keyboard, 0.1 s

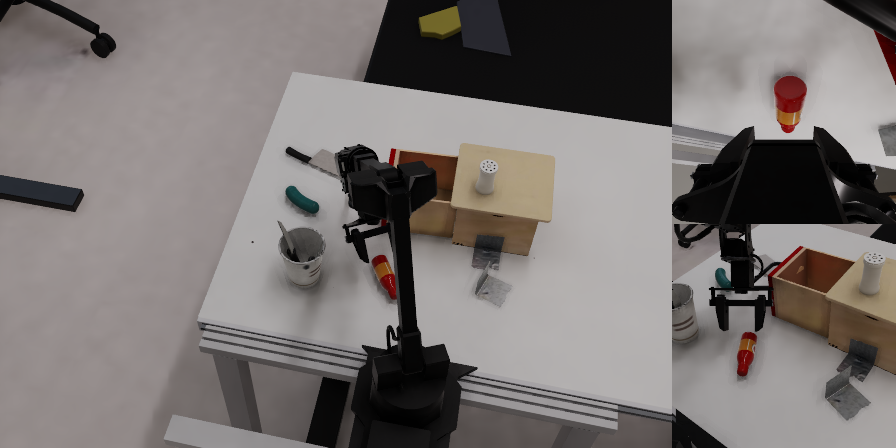R 61 1057 769, 21 76 -62, 95 0 33, 48. Camera 1118, -1 79 62, 100 1 0

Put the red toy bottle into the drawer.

-
